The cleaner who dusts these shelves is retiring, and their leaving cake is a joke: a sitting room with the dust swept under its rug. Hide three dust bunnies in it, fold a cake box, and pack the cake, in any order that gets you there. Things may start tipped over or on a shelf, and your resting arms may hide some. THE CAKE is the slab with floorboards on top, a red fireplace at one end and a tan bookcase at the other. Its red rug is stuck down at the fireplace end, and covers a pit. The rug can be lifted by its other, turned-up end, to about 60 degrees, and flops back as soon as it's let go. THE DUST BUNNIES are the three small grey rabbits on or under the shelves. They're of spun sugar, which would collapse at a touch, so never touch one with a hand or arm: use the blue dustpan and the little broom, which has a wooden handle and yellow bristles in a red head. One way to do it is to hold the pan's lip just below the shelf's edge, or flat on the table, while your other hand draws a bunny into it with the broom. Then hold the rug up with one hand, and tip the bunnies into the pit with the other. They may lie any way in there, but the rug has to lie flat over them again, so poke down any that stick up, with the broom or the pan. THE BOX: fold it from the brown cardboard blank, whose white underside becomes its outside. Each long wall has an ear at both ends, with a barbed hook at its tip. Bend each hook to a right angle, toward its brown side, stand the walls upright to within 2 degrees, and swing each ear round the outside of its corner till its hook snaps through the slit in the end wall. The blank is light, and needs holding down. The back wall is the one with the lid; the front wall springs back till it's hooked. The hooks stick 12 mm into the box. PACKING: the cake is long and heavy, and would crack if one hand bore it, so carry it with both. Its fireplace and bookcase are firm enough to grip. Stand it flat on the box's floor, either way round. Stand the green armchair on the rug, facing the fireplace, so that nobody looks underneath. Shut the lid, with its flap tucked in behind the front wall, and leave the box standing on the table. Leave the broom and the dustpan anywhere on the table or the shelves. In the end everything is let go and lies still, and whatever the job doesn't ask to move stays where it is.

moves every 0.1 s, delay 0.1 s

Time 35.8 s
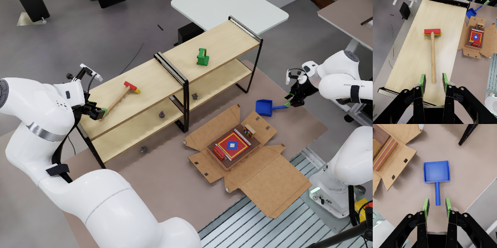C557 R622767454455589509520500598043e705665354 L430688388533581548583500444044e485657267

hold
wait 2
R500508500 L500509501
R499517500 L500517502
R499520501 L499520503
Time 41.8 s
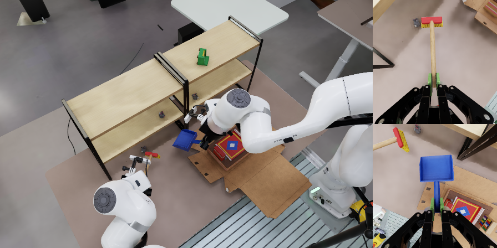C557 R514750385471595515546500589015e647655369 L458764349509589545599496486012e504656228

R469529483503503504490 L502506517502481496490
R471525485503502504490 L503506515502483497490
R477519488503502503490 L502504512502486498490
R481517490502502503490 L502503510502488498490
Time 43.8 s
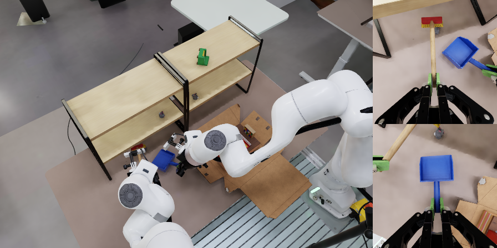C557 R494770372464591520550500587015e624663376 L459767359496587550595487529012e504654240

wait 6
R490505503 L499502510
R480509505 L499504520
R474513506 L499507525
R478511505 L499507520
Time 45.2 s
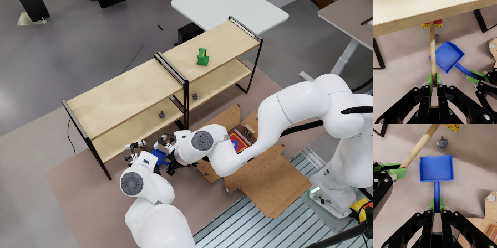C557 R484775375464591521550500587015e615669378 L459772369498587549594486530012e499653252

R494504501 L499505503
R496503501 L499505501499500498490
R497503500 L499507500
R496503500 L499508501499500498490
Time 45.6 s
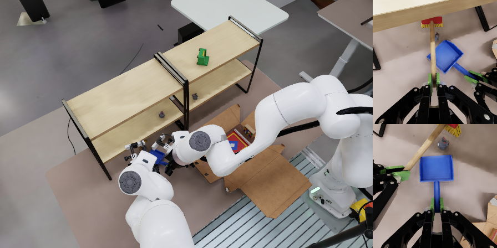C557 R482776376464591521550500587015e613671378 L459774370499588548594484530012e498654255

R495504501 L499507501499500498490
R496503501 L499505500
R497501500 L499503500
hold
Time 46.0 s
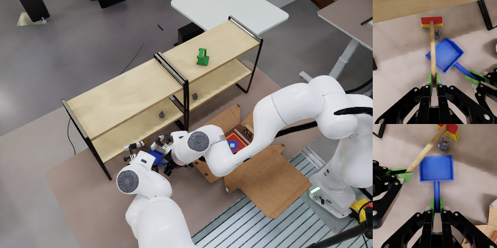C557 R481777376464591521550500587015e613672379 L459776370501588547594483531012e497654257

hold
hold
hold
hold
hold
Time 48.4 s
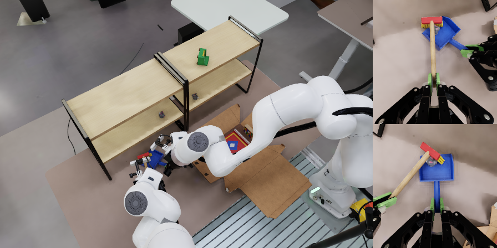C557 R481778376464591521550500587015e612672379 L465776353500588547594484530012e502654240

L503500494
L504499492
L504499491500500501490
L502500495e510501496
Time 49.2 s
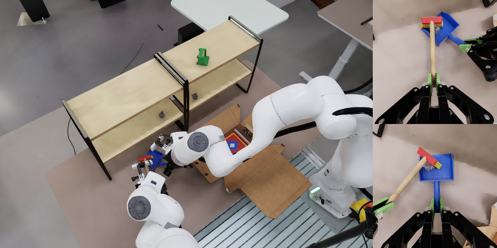C557 R481778376464591521550500587015e612672378 L467776351498588548594486530012e506654237

hold
R504500499503500504490 L496488498500502501490
R508501498505500508490 L493477497500504503490
R515499495506500511490 L491467495500506503490
R517495497506501511490 L493467494500506504490
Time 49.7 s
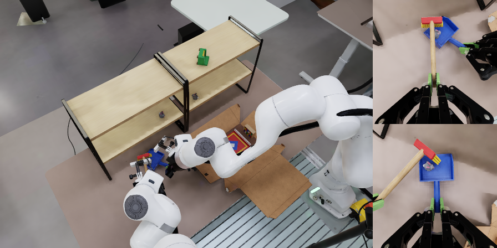C557 R484778375456586526550500587015e616669376 L464768350498588548596489525012e511656230

R522486496507502512490 L495463494499507505490
R527480494507503511490 L498459492498508506490
R532475496505504510490 L506457496498507505490
R531474500504504509490 L512459500498505505490
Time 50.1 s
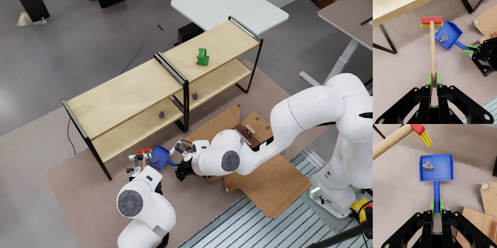C557 R494770373444575535553500585015e626662371 L463751347497588548599497514012e520661220

R527478506501502506490 L525470511499501503490
R524480510499502504490 L531477518500498502490
R520481513497502502490 L535484523502497501490
R519483512497501501490 L536485523502497500490
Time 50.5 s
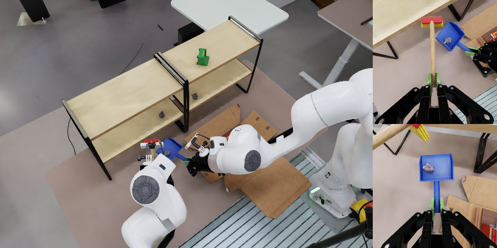C557 R504761377440571537557504582015e640656370 L475740354493588548599500514012e526664216

R518484511496501500490 L536486523502497500490
R518483512496501500490 L536485525502496500490
R516485512497501500490 L527488532501496500490
R512487512497501501490 L517490538
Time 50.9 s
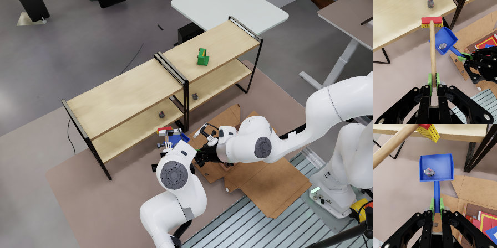C557 R511754381441573535558509581015e649654370 L490734364491586550598500519012e527663220

R504494510 L499496541
R498498509 L489498540501499500490
R496501506 L485501534
R494500505 L490500530
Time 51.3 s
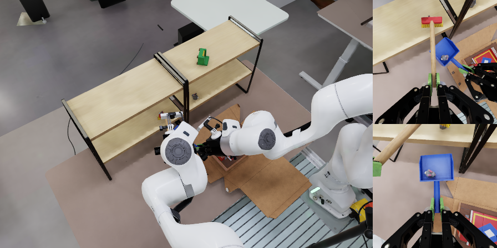C557 R512753385440573534558510580015e651654370 L487733379490586550598499520012e524658234

R492500505 L492500523
R490500505 L492500519
R487500505 L493501515
R487500504 L494500513
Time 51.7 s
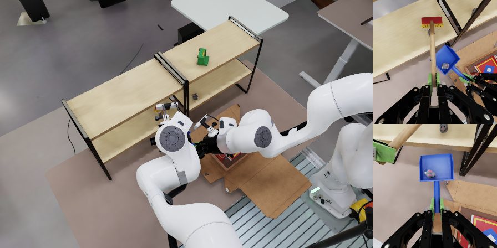C557 R508753387440573534558510580015e648654371 L483733387490586550598500521012e519656242

R488500503 L495500510
R490500503 L496500509
R494499502 L498500506
R497499501 L500500504
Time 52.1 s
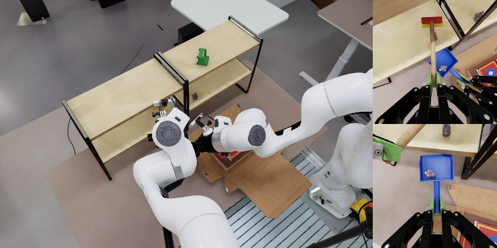C557 R504753388440573534558510581015e645655372 L481732390490586550598500521012e517655245

L502501502
hold
hold
hold
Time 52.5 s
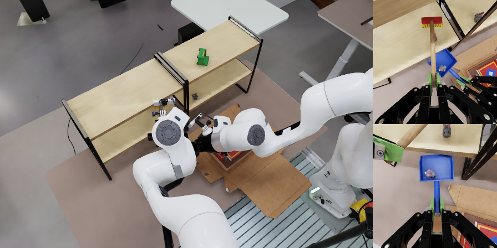C557 R504753388440573534558510581015e645655372 L481732390490586550598500521012e517655246

L500512502
L499523504
L501520495
L503507486500501500490
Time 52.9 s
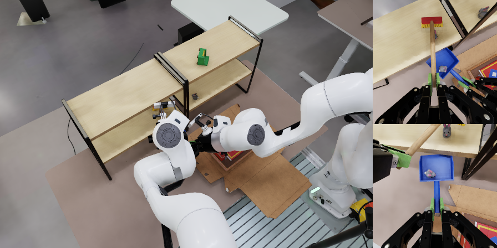C557 R504753388440573534558510581015e645655372 L481739391490586550598499521012e517655246

L507499477
L507500476
L505501478
L505500478
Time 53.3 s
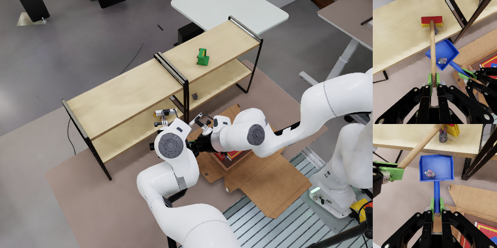C557 R504753388440573534558510581015e645655372 L483739382490586550598500520012e520656240

L504500487
L505500489
L504500489
L505499485
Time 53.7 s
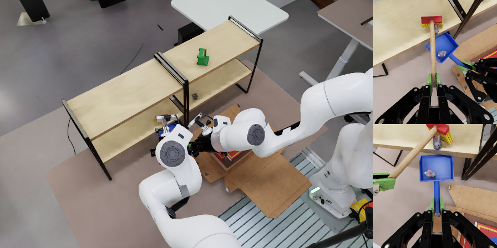C557 R504753388440573534558510581015e645655372 L484739376490586550598500520012e523657235

L504500490
L503500494
L502500495
L503500492
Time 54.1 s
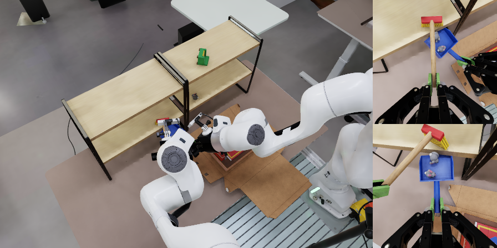C557 R504753388440573534558510581015e645655372 L485739373490586550598500520012e524659231

L504499491
L504500492
L504499493
L502500496
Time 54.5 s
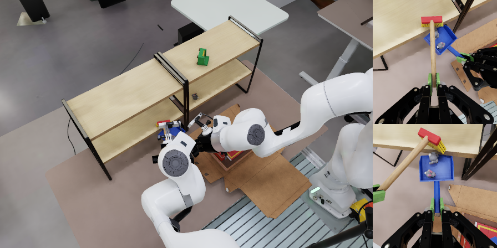C557 R504753388440573534558510581015e645655372 L486739370490586550598500520012e525660228

L502499498
hold
hold
R501505499502500503490 L502497499
R501510497505501506490 L503493498
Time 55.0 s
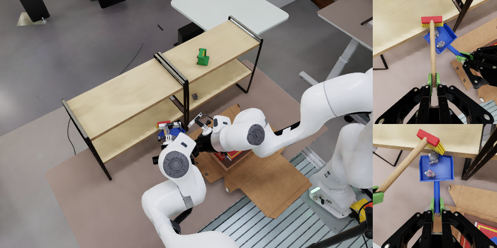C557 R504753388440572534558510581015e644655372 L487739370490586550598500520012e526660227

R503513496506501508490 L504490496
R504511496506501508490 L505490494
R516507495505501507490 L510489492
R529506494504501506490 L515488490
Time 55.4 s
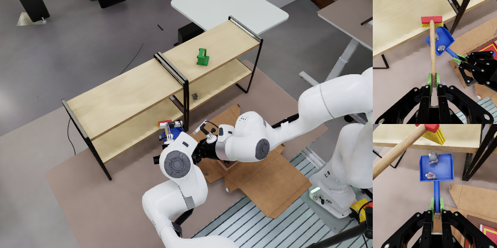C557 R507759386433563540558510581015e646655371 L489735368490586550598500520012e528662224

R538500505502501503490 L526492502
R538496517 L533497515
R535496524499500499490 L536501526
R533497523498499498490 L531500528
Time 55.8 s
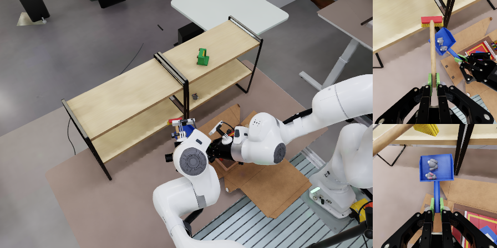C557 R522759391432561542558510581015e656653370 L502733372491586550598499519012e529662224

R532496523 L531500527
R532497523498500498490 L533500527
R533498523 L533499526
R532497523498499498490 L533499527
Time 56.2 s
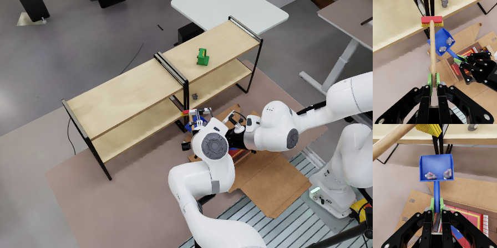C557 R535758401434564540558510580015e666653369 L516732383491586550598499519012e529660234

R533497523499499498490 L533500527
R533496523498499498490 L533501528
R526496519498500497490 L522500530
R518495516498500497490 L512499532
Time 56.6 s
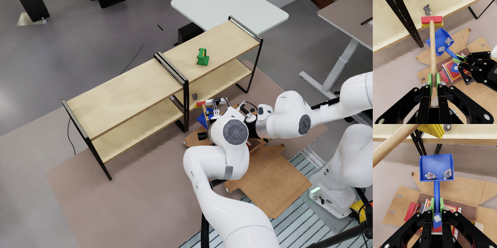C557 R547756411436567537558510581015e675653368 L529733393490586550598500519012e528658244

R506496509498500496490 L496500531
R499496504497499497490 L488501529e475494531
R494496503497499497490 L483500527e473495528
R493496503498500497490 L484500526
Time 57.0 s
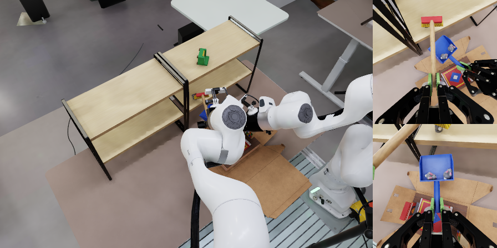C557 R548754414439571535558511581015e678654368 L524733405490586550598499520012e521657256

R491497503498500497490 L487499521
R489498502498500497490 L490500517
R488499504 L493500514
R487499503 L492500512
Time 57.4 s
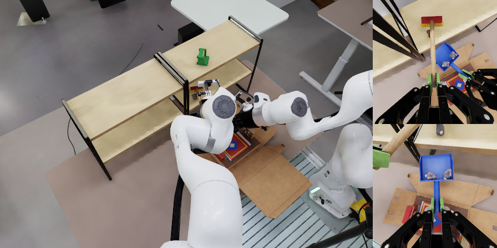C557 R543753415441574533558510581015e677654372 L519733413490586550598500520012e511656265

R489500503 L494499509
R490500502499499499490 L496498508e456503513
R494500500 L500502503e465503510
L502499502e458502509
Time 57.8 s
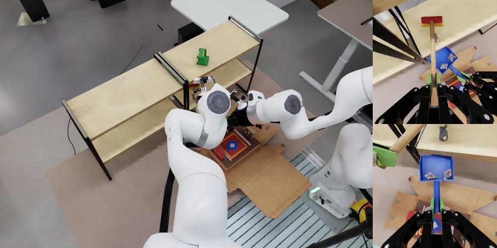C557 R539752417442574532558510581015e674653374 L518734415490587549598500520012e506656268

R501501499 L497492502e456501506
L499493501e459501504
L501495500e465501504
L501496501e467501504
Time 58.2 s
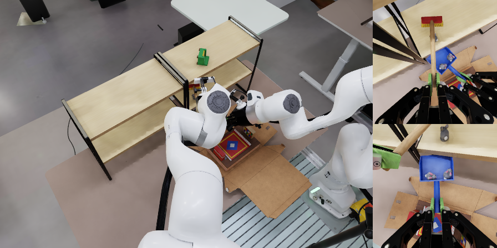C557 R539753416442575532558510581015e674653375 L517734416491586549598500520012e504656269

L500495500e468501504
L500497499e470501504
Le471501504
Le471502505
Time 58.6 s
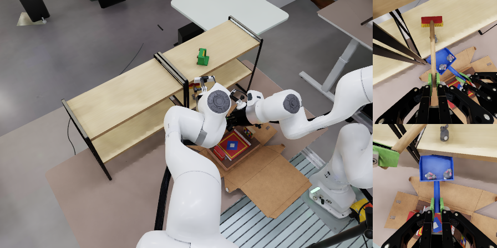C557 R539753416442575532558510581015e674653375 L517733416490586550598500520012e503656269

Le471502505
Le471502505
L501510500
L501521501
L503520496
L504510489
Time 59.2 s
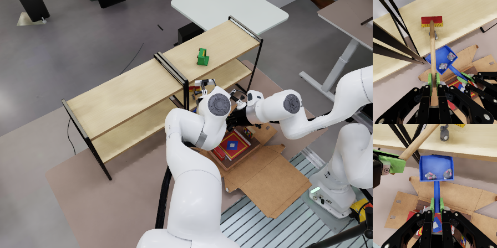C557 R539753416442575532558510581015e674653375 L518739415490586550598500520012e503656269

L504500481
L505499479
L504500481
L504500481
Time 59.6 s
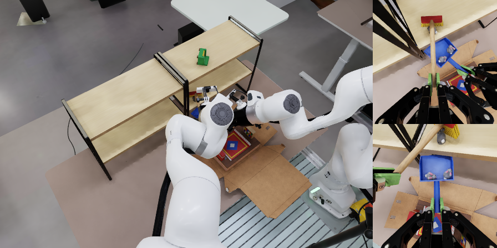C557 R539753416442575532558510581015e674653375 L520739408490586550598500520012e501655264

L502500488
L503500490e486499494
L503500490e484500495
L504501486e483499492
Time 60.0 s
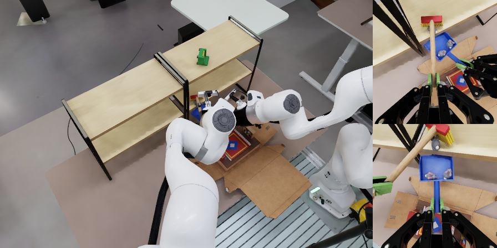C557 R539753416442575532558510581015e674653375 L521739403490586550598500520012e498654260

L501500490
L500499496
L502500496
L503500493
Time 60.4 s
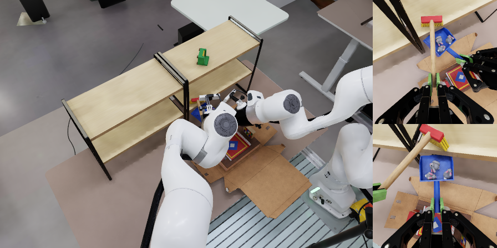C557 R539753416442575532558510581015e674653375 L522739400490586550598500520012e495654258

L502500492
L502500493
L502500495
L500499498e494500499
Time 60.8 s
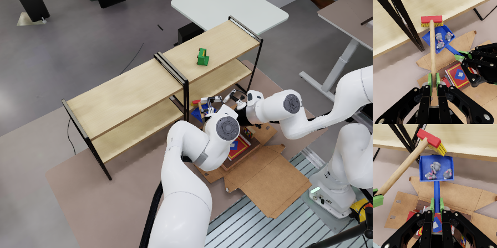C557 R539753416442575532558510581015e674653375 L523739397490586550598499520012e493654257

Le494501500
hold
hold
hold
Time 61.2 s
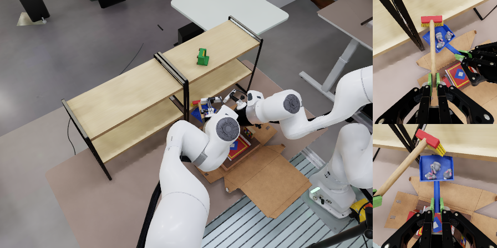C557 R539753416442575532558510581015e674654374 L522739397490586550598499520012e491654256

hold
R506500493 L505493487
R511500486 L510487475500499500490
R521496483501500498490 L503490465501496500490
R526492487502499496490 L491499465502493501490
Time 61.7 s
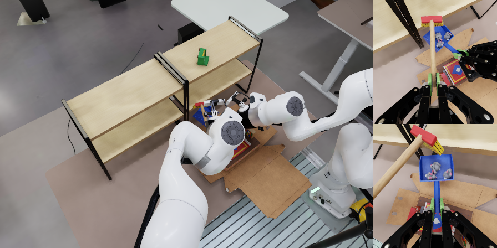C557 R544752412442575532558509581015e681655374 L525735389489586550597499522012e486655250

R533487500503494493490 L482510470502491501490e475505479
R537485511503490491490 L480512474502490501490e475506482
R537488521501487494490 L478513478502490501490
R534493520500485496490 L480513477502491501490
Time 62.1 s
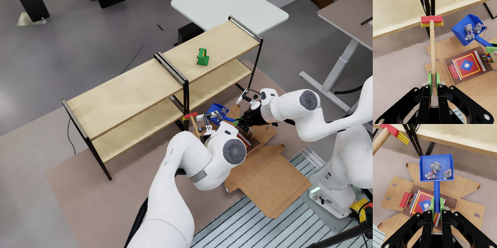C557 R558746415446579529547500588015e701663377 L516740378481585550593500536012e478657242

R532499523499484498490 L479513476502491501490
R531498524499483498490 L478513476503491501490e480509483
R531498523499482499490 L477516477502491501490e479510485
R533499523499482499490 L478519478502492501490
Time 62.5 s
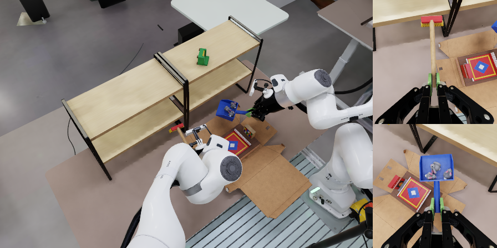C557 R572746425443581515524499597015e719677384 L507746368472583549587500549012e473659235

R533499522500481499490e534544515 L478523481502493501490
R532500520500481499490e528542514 L479526483502494500490
R530501518499481499490 L481529486501496500490e492504495
R530502519499481499490 L481530490501498500490e492503500
